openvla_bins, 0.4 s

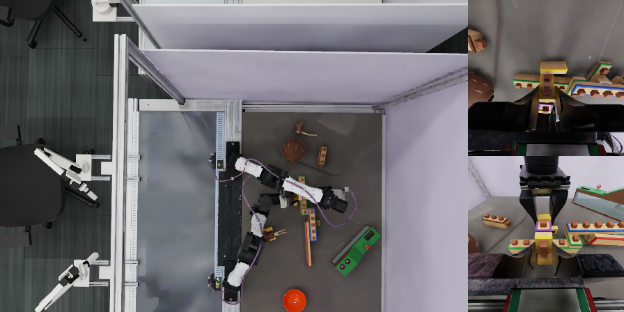R 318 200 1930, 100 -8 -2, 8 100 -2, 31. L 390 194 1918, 14 -1 99, 18 98 -1, 31. Camera 2009, -3 -2 -100

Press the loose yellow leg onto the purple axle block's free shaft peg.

130 132 132 124 127 132 0 125 127 126 128 118 137 0
